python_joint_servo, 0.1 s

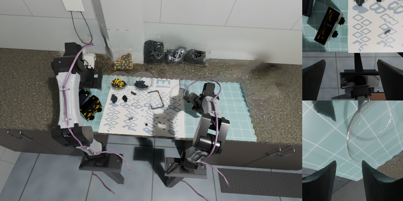R joints -14 88 57 -39 7 -71, 301 -361 95, 31 -20 -93, 77 -52 37, 42. L joints 11 85 110 -87 6 10, 273 276 318, 47 0 -88, 0 -100 0, 87. Camera -197 -33 952, 55 2 -84, 6 -100 2
right.servo_j([-0.244, 1.527, 1.001, -0.685, 0.122, -1.244])
right.gripper.move(0.042)
left.servo_j([0.198, 1.480, 1.912, -1.518, 0.096, 0.181])
left.gripper.move(0.087)

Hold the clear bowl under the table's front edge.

right.servo_j([-0.251, 1.583, 0.977, -0.617, 0.119, -1.253])
right.gripper.move(0.040)
